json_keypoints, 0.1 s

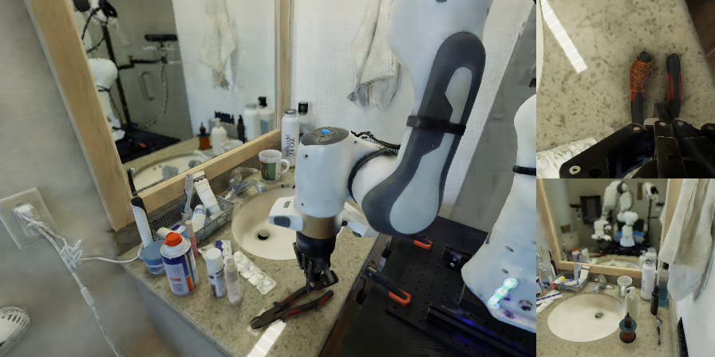R 307 249 43, 0 0 -100, -92 38 0, 0. Camera 115 596 524, 59 -65 -48, -75 -66 -2
{"arm": {"points": [306.7, 249.7, 163.3, 316.2, 245.6, 43.3, 297.7, 253.3, 43.2]}}

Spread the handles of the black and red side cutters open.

{"arm": {"points": [307.0, 250.2, 145.4, 315.9, 246.2, 25.3, 297.3, 253.9, 25.4]}}
